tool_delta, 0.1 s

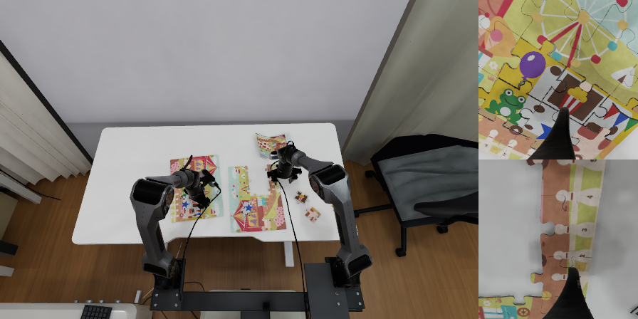R 169 1104 519, 3 100 -6, 100 -2 9, 57. L -196 1089 426, 0 100 0, 68 0 -74, 64. Camera 1144, -2 87 50, 100 2 0

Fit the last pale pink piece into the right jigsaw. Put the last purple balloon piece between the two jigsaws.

R482516488503504517501 L477463502500499508501
